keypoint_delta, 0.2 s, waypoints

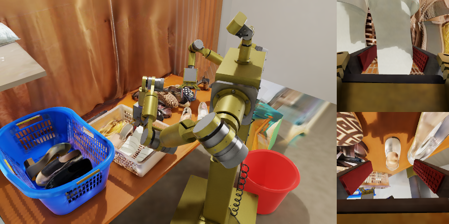R 133 845 1401, -10 76 -65, 99 0 -15, 81. L -160 887 1073, -13 99 8, -86 -15 49, 68. Camera 966, 0 56 83, 100 0 0

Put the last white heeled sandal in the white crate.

R500500500496500501505500499 L503519499537507481468494520
